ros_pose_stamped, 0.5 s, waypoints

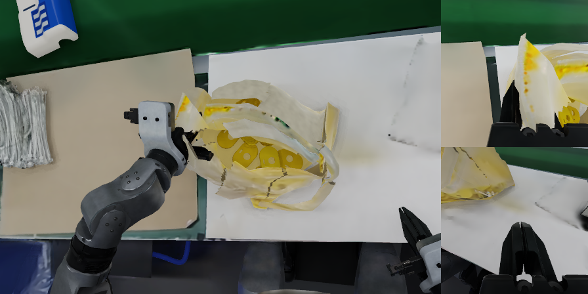R 156 -130 80, 84 39 -38, 42 -91 0, 0. L 302 193 147, 77 -21 -61, -14 -98 16, 5. Camera 152 -11 711, 16 27 -95, 5 -96 -26
right_pose: {position: {x: 0.1562, y: -0.1301, z: 0.0795}, orientation: {x: -0.811, y: -0.180, z: -0.543, w: 0.118}}
right_gripper: {position: 0.0000}
left_pose: {position: {x: 0.3023, y: 0.1931, z: 0.1466}, orientation: {x: 0.896, y: -0.026, z: 0.430, w: 0.102}}
left_gripper: {position: 0.0047}

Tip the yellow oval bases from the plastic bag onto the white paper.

right_pose: {position: {x: 0.1561, y: -0.1295, z: 0.0792}, orientation: {x: -0.811, y: -0.181, z: -0.543, w: 0.118}}
left_pose: {position: {x: 0.3044, y: 0.1937, z: 0.1505}, orientation: {x: 0.894, y: -0.024, z: 0.436, w: 0.105}}
left_gripper: {position: 0.0000}
